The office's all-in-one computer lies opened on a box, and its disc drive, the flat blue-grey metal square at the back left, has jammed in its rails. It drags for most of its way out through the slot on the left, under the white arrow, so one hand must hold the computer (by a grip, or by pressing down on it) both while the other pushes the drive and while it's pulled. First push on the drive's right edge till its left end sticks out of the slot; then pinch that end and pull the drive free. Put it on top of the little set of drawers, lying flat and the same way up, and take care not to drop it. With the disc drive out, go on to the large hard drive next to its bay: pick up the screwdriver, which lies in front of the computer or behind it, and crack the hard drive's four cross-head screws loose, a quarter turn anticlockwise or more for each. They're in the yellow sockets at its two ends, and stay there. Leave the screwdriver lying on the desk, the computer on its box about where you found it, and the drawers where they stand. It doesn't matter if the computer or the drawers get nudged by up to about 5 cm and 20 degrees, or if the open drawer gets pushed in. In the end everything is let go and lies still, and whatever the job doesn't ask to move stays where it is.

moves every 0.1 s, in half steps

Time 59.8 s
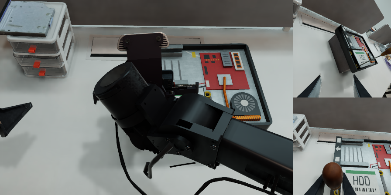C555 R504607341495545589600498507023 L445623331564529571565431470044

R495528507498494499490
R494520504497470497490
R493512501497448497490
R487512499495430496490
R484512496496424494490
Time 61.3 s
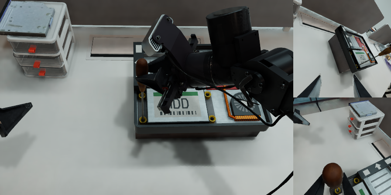C555 R503608341420550533539501592023 L445623331564529571565431470044

R495462496501504503490
R496454498503510503490
R495466485500514504490
R496480472498516504490
R495490481498510504490
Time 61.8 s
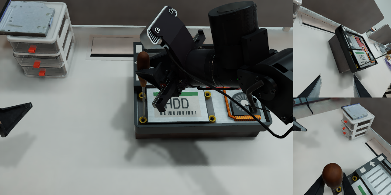C555 R503601338425550543549499587023 L445623331564529571565431470044

R494494493
R494498499
R493496497500496504490
R493492497502494505490
R493492497502494505490
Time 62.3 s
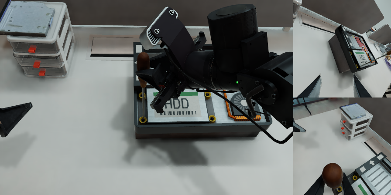C555 R503601338425549544550499586023 L445623331564529571565431470044

R494494498
R497498497
hold
hold
hold
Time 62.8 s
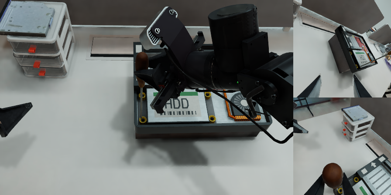C555 R502601338424548543549500587023 L445623331564529571565431470044

hold
hold
R527490503498518499490
R554480506498536499490
R585478510499550497490
R604488511497556497490
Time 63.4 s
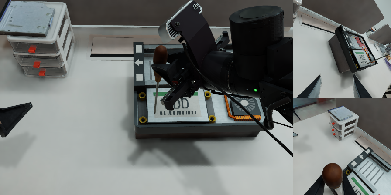C555 R513596338434547559566499575023 L445623331564529571565431470044

R611502510494554498490
R613506511494554498490
R608514511494550498490
R605518510494550498490
R577522507496534498490
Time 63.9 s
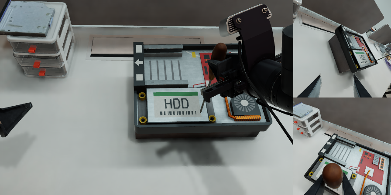C555 R538597340462549578590499544023 L445623331564529571565431470044

R552522505496520498490
R524516504498508499490
R509506504
hold
hold
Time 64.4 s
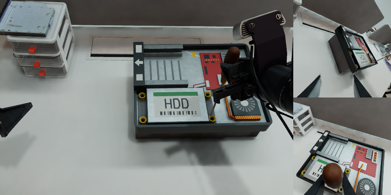C555 R543599340466550580592499539023 L445623331564529571565431470044

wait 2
R507504505501504498490
R512508507501506498490
R517510507500508500490
R517512507500508500490
R511512505500506500490
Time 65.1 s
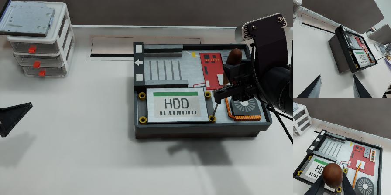C555 R545602341469550581593499536023 L445623331564529571565431470044

R507516505
R501518503500504500490
R497518501
R498518499
R500516500
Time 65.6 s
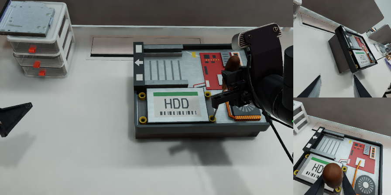C555 R545606341471551581594499535023 L445623331564529571565431470044

R500518504
R498522506500498500490
R498516504500476500490
R496508500500454500490
R491508496500438500490
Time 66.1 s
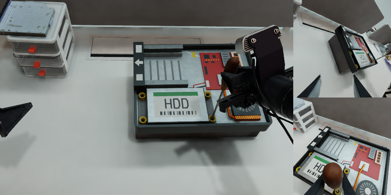C555 R545608343456548576587501550023 L445623331564529571565431470044

R490508493501430498490
R489508489501426498490
R490508487501424498490
R492508488502428501490
R493508486502430501490
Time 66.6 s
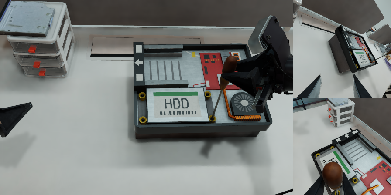C555 R544608343422547541547502588023 L445623331564529571565431470044

R495508487503438499490
R495508485503446499490
R497508486503456499490
R499508487503462499490
R501500487501476498490
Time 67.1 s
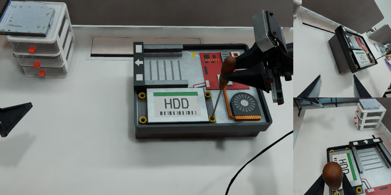C555 R544608342412545512515502599023 L445623331564529571565431470044

R500492489501488498490
R501480492501498498490
R499470493
R498456495498508504490
R497454492497514503490
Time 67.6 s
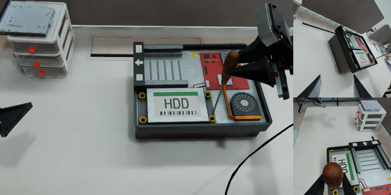C555 R544603342413547513513498599023 L445623331564529571565431470044

R495468491495526502490
R496486494494534504490
R496494500494544504490
R494496504494552504490
R496492505496566505490
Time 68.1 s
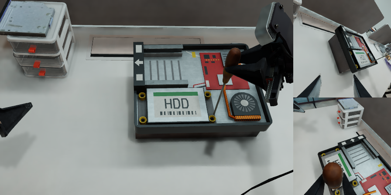C555 R544601341420548536540498592023 L445623331564529571565431470044

R497492507496576505490
R500492511496582505490
R503494512498584506490
R507498509498582506490
R509498508498580504490
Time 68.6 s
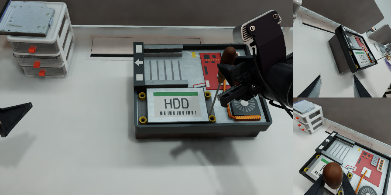C555 R542600341459548577588498548023 L445623331564529571565431470044

R512498507498580504490
R513498505499580502490
R516498504499582502490
R517498501500584500490
R519500497502570501490
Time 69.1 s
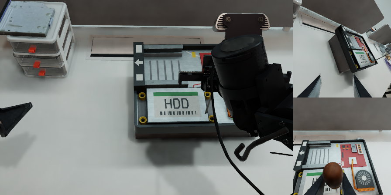C555 R541600342509548587600498491023 L445623331564529571565431470044

R518500493503554499490
R518498494501532498490
R515498495501516498490
R512498497502506496490
R510496498502504496490
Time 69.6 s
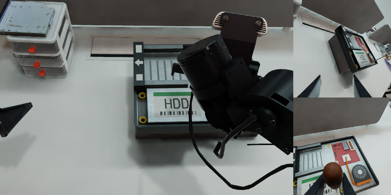C555 R541600342523548585597499475023 L445623331564529571565431470044

R510496498502504496490
R510496498502504496490
R508498497
R505498498
hold
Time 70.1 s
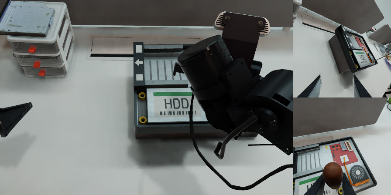C555 R543599342525547585596498473023 L445623331564529571565431470044

hold
hold
R506502501
R511506500
R514510502501500498490
R512512503
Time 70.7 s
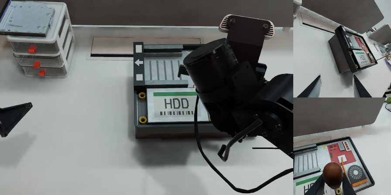C555 R545601341526546585596498472023 L445623331564529571565431470044

R507514503
R501516503
R495520502
R490522502
R490522502
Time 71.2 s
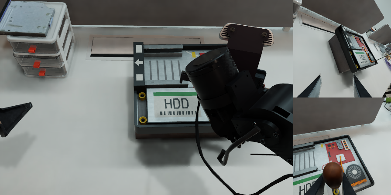C555 R546605341527546585596497472023 L445623331564529571565431470044

R493522501
R496524505500496500490
R497524507500494500490
R495520507498474499490
R494510504498456499490
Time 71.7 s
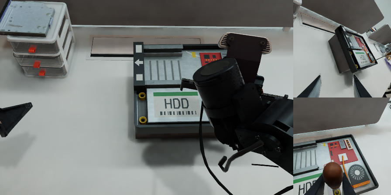C555 R546608342522545587597498476023 L445623331564529571565431470044

R490508502496442498490
R486508503497436497490
R484508502498432495490
R483508499498430495490
R483510499498430495490
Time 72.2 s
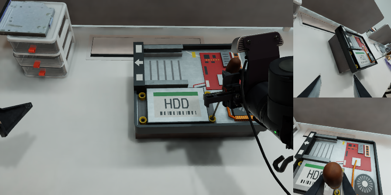C555 R546608342477546586597500525023 L445623331564529571565431470044

R484510497500430496490
R483508495500430496490
R483508493500428496490
R486508492500436496490
R489508491501442498490
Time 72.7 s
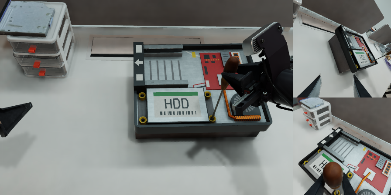C555 R545608343442546567576500565023 L445623331564529571565431470044

R491502492501464498490
R492494492501482498490
R496482494501496498490
R497472497
R494458498503504503490
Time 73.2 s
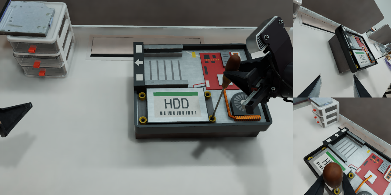C555 R545605342436548561569499573023 L445623331564529571565431470044

R494456498503508503490
R492470488500510504490
R493484480498510504490
R493492480498508504490
R494498484499506502490
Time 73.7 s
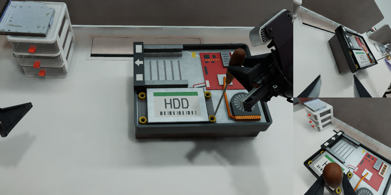C555 R545600340442547567575498566023 L445623331564529571565431470044

R493500491
R493498495
R494500498
R493500497498494504490
R493500497498494504490
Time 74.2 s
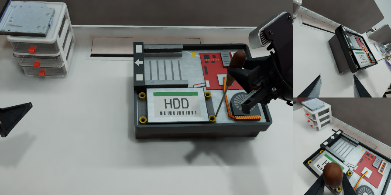C555 R545600339444548568577498564023 L445623331564529571565431470044

R492498499500494504490
R492498499
R496498500
hold
hold
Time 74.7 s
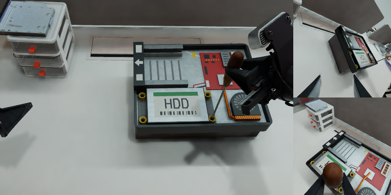C555 R544600338442547567575499566023 L445623331564529571565431470044

hold
hold
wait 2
R499516493490510504490
R499532487481520509490
R503556477468536515490
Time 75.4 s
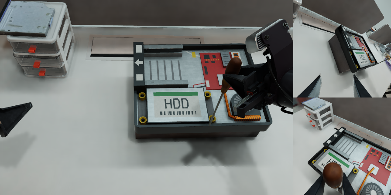C555 R544604336445550567580508560023 L445623331564529571565431470044

R505568472458548517490
R506574470453552519490
R508574471452554521490
R510574472452556521490
R510570472452556521490
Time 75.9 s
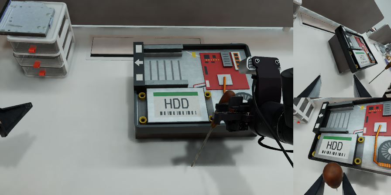C555 R543621329461567563592536518023 L445623331564529571565431470044

R512566472452556521490
R511566474452554521490
R513562475452554521490
R514560473451554518490
R512558472451554518490
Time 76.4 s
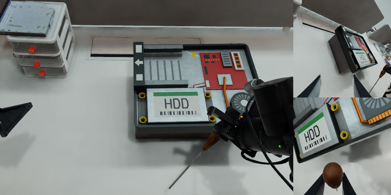C555 R544635323471583548580548465023 L445623331564529571565431470044

R512558472451552518490
R512556472453552519490
R511556468450552520490
R512554466450552520490
R511552463450550520490
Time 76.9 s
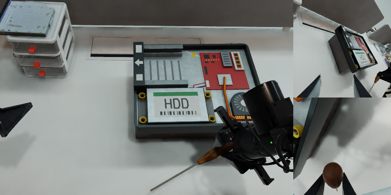C555 R546647318472592528553540425023 L445623331564529571565431470044

R511552463451550518490
R510550461449550518490
R510550461451548518490
R510550461453546519490
R503556467461538516490
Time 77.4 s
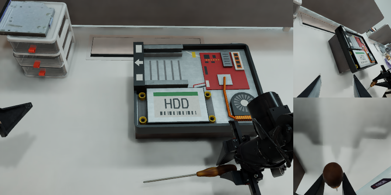C555 R548660311462592505511510401023 L445623331564529571565431470044

R498560473469530513490
R494562484482518507490
R491562492490508502490
R493542497
R498522495
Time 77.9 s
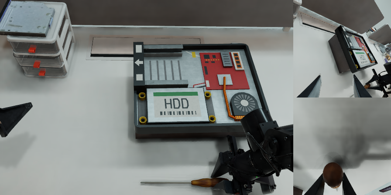C555 R547673309458591500499500400023 L445623331564529571565431470044

R501508494498500499517
R502504490496500498517
R502502490494500498513
R503502488
R503502488
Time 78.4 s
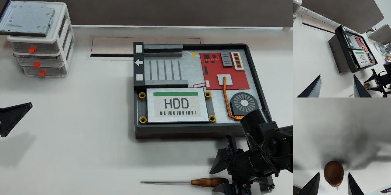C555 R546673309458591501499501400038 L445623331564529571565431470044

R504504486
R504502491
R502502494
R502502496
hold
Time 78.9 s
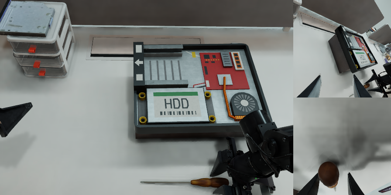C555 R547674308458591499499498400038 L445623331564529571565431470044

hold
R506482501
R509462499
R517430501502498501519
R523410497500498500519
